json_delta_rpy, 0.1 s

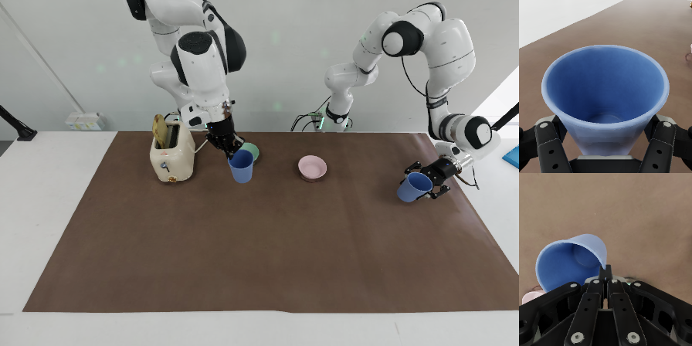R 527 -126 240, 5 11 -99, -41 -90 -12, 3. L 566 527 86, 42 -83 -36, -89 -46 0, 73. Camera 995 -37 788, -59 1 -81, 0 100 1

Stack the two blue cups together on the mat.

{"right": {"position": {"x": 0.8, "y": 4.5, "z": 2.6}, "rotation": {"roll": -0.1, "pitch": -0.3, "yaw": 0.2}, "grip": 0.00}, "left": {"position": {"x": 0.3, "y": -14.6, "z": -0.1}, "rotation": {"roll": 0.0, "pitch": 0.0, "yaw": -1.3}, "grip": 0.37}}
